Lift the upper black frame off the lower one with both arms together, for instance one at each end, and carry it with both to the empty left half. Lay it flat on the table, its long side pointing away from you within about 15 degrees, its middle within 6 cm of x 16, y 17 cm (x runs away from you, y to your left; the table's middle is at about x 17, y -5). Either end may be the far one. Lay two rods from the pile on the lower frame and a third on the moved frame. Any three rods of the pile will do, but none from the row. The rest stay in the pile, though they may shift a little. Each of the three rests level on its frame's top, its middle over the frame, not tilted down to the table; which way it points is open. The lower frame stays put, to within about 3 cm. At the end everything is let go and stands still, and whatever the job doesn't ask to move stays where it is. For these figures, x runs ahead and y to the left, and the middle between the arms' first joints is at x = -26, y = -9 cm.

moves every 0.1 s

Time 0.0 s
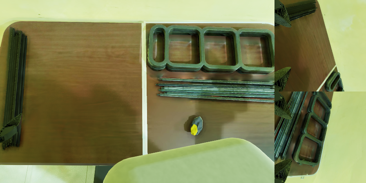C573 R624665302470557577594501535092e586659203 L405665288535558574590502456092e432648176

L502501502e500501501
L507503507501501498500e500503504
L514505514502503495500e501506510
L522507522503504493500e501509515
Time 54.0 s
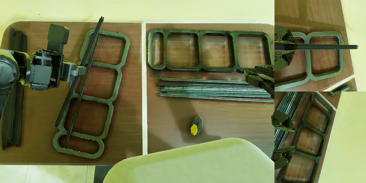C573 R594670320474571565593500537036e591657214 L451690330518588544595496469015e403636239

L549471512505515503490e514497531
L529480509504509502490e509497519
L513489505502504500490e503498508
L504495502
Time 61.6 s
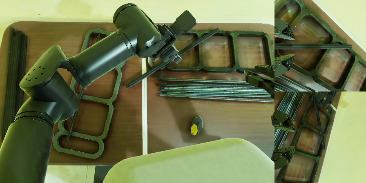C573 R594670320474571565593500537036e591657214 L539700348542586528557500417036e455621281

L499485501
L500486501e497489505
L500492500e498491504
L497498501
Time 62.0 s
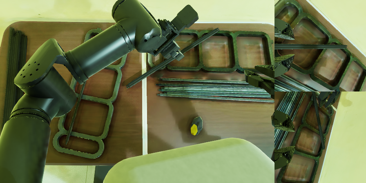C573 R594670320474571565593500537036e591657214 L539694349542586529557500418036e453618282

L497502499
L499502499
L499502499
L499502499
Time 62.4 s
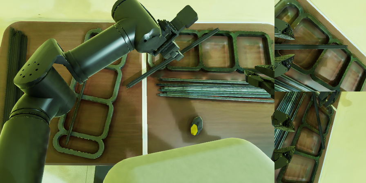C573 R594670320474571565593500537036e591657214 L539694349542586529557500418036e453618282

hold
hold
hold
hold
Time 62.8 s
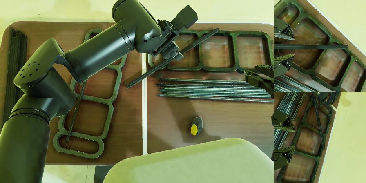C573 R594670320474571565593500537036e591657214 L539695348542586528557500418036e453618282

hold
hold
hold
hold
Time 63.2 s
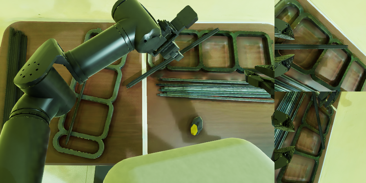C573 R594670320474571565593500537036e591657214 L539695348542586528557500418036e453618282

done
